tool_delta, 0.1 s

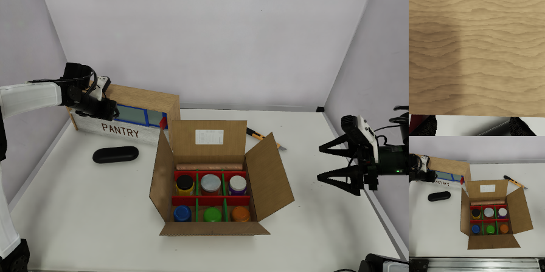R 269 404 367, -85 42 32, -36 0 -93, 85. L -328 532 705, 17 75 64, 97 -2 -24, 74. Camera 678, 1 67 74, 100 -2 0

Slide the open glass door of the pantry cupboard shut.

R500500500500500500501 L497465503498497504501
